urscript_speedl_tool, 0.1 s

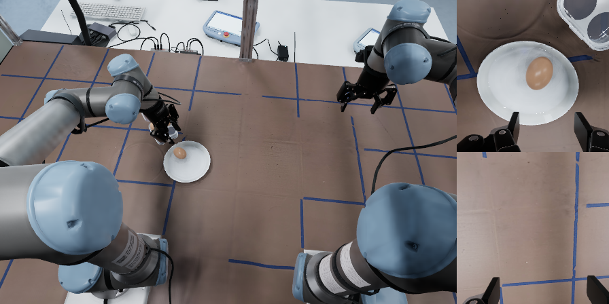R 414 648 497, 4 99 -12, 99 -6 -13, 88. L -183 795 493, 31 94 -13, 29 4 96, 57. Camera 933, 1 88 47, 100 -1 0

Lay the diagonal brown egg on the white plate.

speedl(in_tool([0.000, 0.000, 0.000, 0.00, 0.00, 0.00]), a=5) # right
rq_move(0) # right
speedl(in_tool([0.256, 0.160, 0.026, -0.14, 0.67, -0.62]), a=5) # left
rq_move(89) # left
